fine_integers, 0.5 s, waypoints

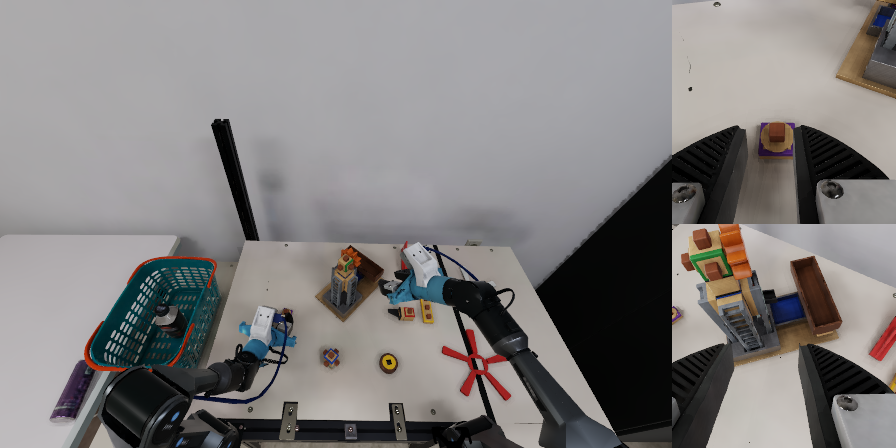R 318 -126 236, 59 45 -67, 54 -84 -8, 47. L 303 184 48, 84 -22 -49, -25 -97 0, 30. Camera -87 36 853, 70 -2 -71, 1 -100 3
31826,-12643,23630,-25310,-6994,-10754,4674,30344,18369,4765,25894,-3324,15053,3001

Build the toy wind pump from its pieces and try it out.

31824,-12656,23630,-25313,-6994,-10760,4756,32608,17333,2851,25854,-3417,14984,2924
